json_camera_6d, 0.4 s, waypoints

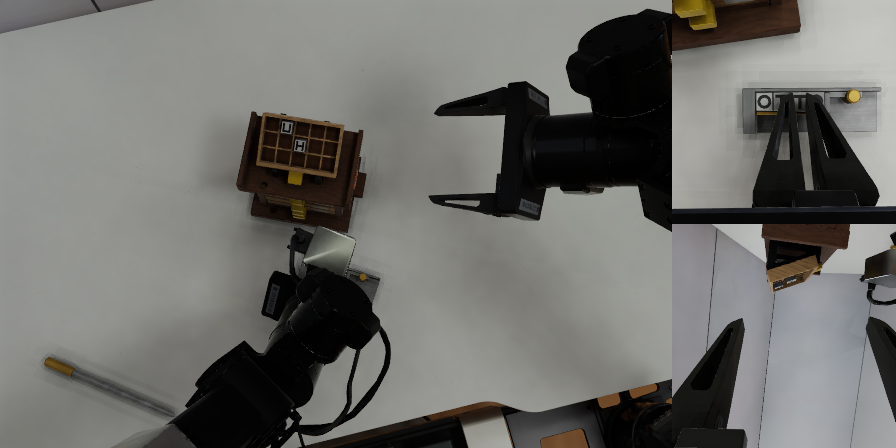R 99 -61 643, -78 -3 63, -10 99 -8, 76. L -6 57 817, 21 -44 88, 95 31 -7, 10. Camera 839, 0 -20 -98
{"right": {"position": [0.099, -0.061, 0.643], "rotation": [0.620, 0.124, 0.775, -0.098, 0.992, -0.081], "gripper": 0.076}, "left": {"position": [-0.006, 0.057, 0.817], "rotation": [0.240, -0.845, -0.477, 0.948, 0.310, -0.072], "gripper": 0.010}}

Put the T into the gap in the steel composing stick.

{"right": {"position": [0.100, -0.061, 0.642], "rotation": [0.621, 0.126, 0.774, -0.101, 0.992, -0.081], "gripper": 0.076}, "left": {"position": [-0.006, 0.059, 0.820], "rotation": [0.246, -0.843, -0.479, 0.948, 0.311, -0.061], "gripper": 0.000}}
